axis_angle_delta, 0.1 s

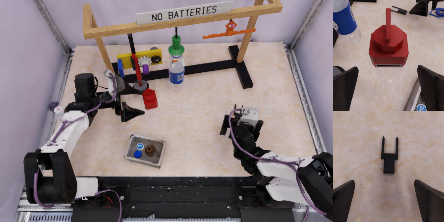R 280 -238 64, 93 -17 -33, -19 -98 -2, 87. L 304 149 211, 25 -95 -18, -97 -25 0, 87. Camera -157 16 960, 49 4 -87, 1 -100 -4

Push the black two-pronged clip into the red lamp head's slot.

right position: -0.4 -0.6 -0.7; rotation: -0.45 0.49 -0.75 2.2; gripper: 8.8
left position: 0.0 0.0 0.0
